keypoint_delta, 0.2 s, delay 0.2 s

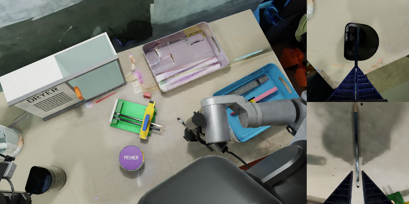R 147 951 136, 0 100 0, -69 0 -72, 21. L -383 819 -91, 10 99 8, 99 -10 -6, 4. Camera 982, 0 97 25, 100 0 0

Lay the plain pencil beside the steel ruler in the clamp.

R501514499503500502497500495 L500500500495500501504499500
